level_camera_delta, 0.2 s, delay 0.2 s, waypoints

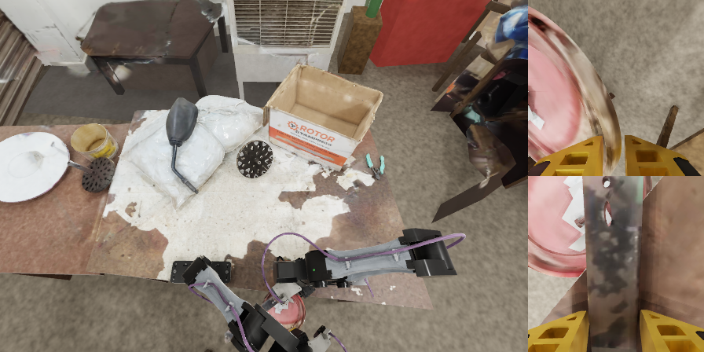R 107 890 57, -12 98 -13, -58 4 82, 29. L 96 956 -97, -22 87 45, 38 50 -78, 9. Camera 950, 0 89 46, 100 0 0

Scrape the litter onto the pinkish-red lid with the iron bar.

R498470589504498503471 L489499473501500501491
